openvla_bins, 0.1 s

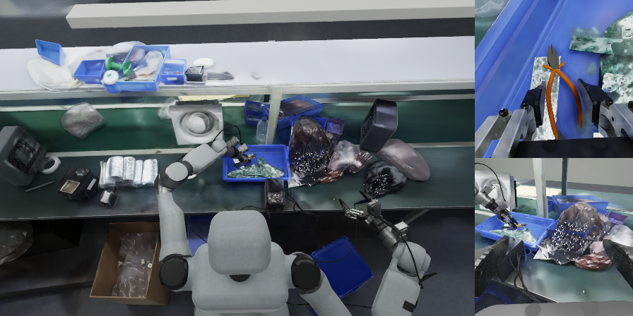R 466 154 1045, -35 -58 74, 93 -32 20, 100. L 66 7 1520, 55 22 81, 46 73 -51, 37. Camera 1275, -2 -57 -82

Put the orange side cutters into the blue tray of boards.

128 128 128 128 128 128 255 128 128 128 128 128 128 97
